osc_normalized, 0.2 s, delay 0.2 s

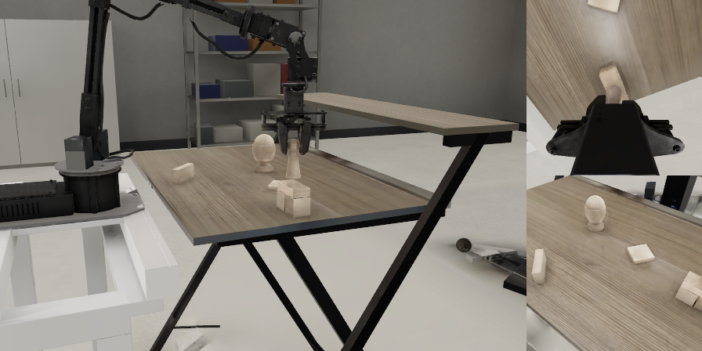R 297 -133 106, 0 -2 -100, 94 -35 1, 19. Camera -20 -852 252, 34 91 -24, 94 -35 0

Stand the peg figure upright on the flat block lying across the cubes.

[-0.005, -0.021, -0.050, 0.006, 0.019, 0.001, 1.00]
